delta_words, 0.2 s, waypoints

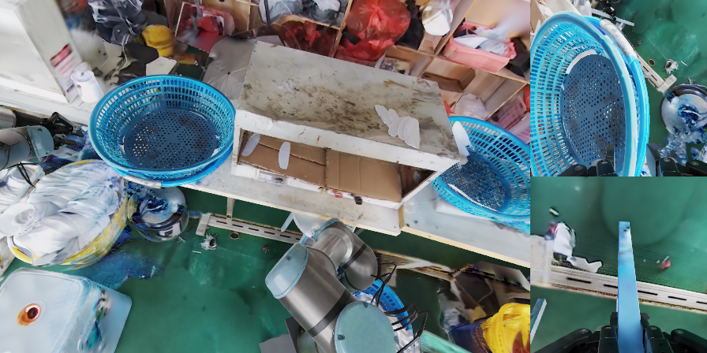R 377 1462 493, -11 85 52, -99 -7 -10, 24. L -518 745 585, 52 75 40, -60 66 -46, 36. Camera 1703, 11 83 55, 99 -13 0

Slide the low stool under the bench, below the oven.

R right 2 down 2 away 11 cw 1 close 23 L tipaway 0 open 1
